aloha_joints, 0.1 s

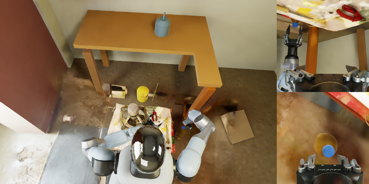R joints 12 59 -118 41 15 24 -25, 494 -418 -27, 2 0 -100, 80 60 1, 59. L joints 34 -60 42 -88 143 5 8, 476 -126 184, 62 -74 -26, 77 64 0, 103. Camera -139 35 1568, 54 3 -84, 7 -100 1
[0.597, -1.046, 0.732, -1.536, 2.499, 0.091, 0.147, 1.00, 0.204, 1.036, -2.061, 0.720, 0.259, 0.426, -0.443, 0.57]

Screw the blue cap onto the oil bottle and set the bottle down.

[0.597, -1.046, 0.732, -1.536, 2.499, 0.091, 0.147, 1.00, 0.199, 1.040, -2.060, 0.708, 0.264, 0.436, -0.455, 0.60]
